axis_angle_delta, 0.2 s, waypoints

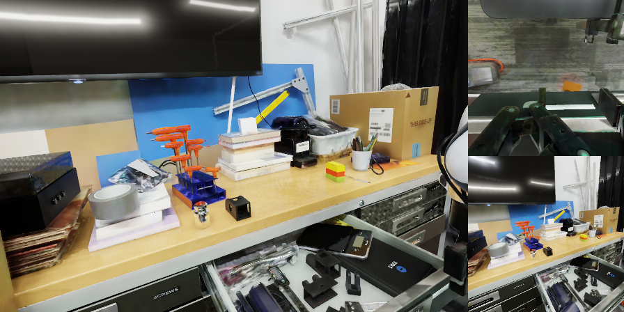R 287 -150 287, -1 0 -100, -4 100 0, 56. Camera 98 374 652, 91 -34 -23, -36 -93 -7

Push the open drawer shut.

position: -0.3 0.0 -2.2; rotation: 0.13 -0.48 0.87 1.1; gripper: 5.5
